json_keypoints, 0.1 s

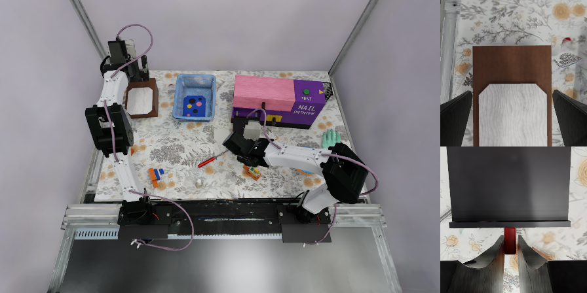R 235 -86 75, 66 -6 -75, -10 -100 0, 12. L 559 384 171, 76 8 -65, 10 -99 0, 92. Camera -193 41 940, 47 -2 -88, -1 -100 2
{"right": {"points": [155.7, -78.5, 164.6, 236.4, -70.0, 74.7, 233.3, -101.8, 74.6]}, "left": {"points": [468.3, 374.2, 249.1, 564.7, 328.1, 170.9, 553.4, 439.3, 171.3]}}

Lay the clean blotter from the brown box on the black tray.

{"right": {"points": [155.3, -78.0, 162.8, 237.4, -50.3, 72.6, 230.7, -120.8, 72.6]}, "left": {"points": [467.9, 374.0, 261.3, 565.6, 338.1, 185.9, 556.1, 429.3, 186.0]}}
